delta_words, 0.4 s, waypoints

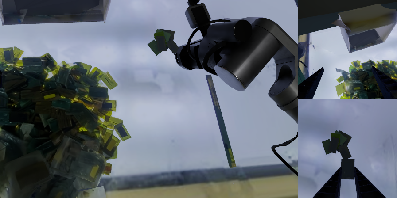R 294 789 379, -12 89 45, 91 -8 40, 27. L -169 620 264, 9 55 83, 99 3 -12, 103. Camera 847, 23 93 30, 97 -24 0

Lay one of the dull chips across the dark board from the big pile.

R right 14 up 1 near 7 tipnear 1 cw 1 tipleft 1 close 6
